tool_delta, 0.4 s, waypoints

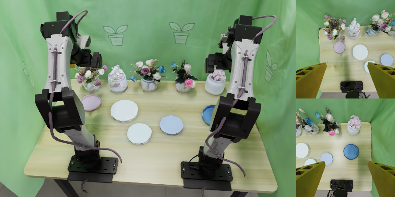R 282 521 648, 2 88 47, 100 0 -6, 94. L -264 516 689, 5 88 47, 100 -1 -8, 94. Camera 823, -1 72 70, 100 2 0

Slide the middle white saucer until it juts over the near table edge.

L496514521496495525500
